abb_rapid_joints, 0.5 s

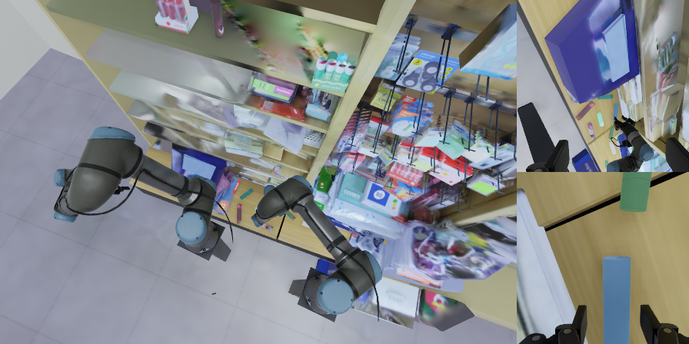R joints -32 -190 -73 -2 78 162, 470 103 54, 20 -6 -98, -94 26 -21, 54. L joints 16 -119 -109 -77 71 37, 100 740 586, 48 -42 -77, 81 -12 57, 88. Camera -68 -25 1875, 34 15 -93, 41 -91 0
T_ROB_R: MoveAbsJ [-32.3,-190.2,-73.1,-1.7,78.0,162.0], vmax, fine, tool0;
T_ROB_R: g_MoveTo 53.6;
T_ROB_L: MoveAbsJ [16.2,-119.2,-109.0,-77.2,71.4,37.3], vmax, fine, tool0;
T_ROB_L: g_MoveTo 87.6;

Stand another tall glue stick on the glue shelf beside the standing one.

T_ROB_R: MoveAbsJ [-32.7,-193.8,-69.7,-1.3,78.1,161.7], vmax, fine, tool0;
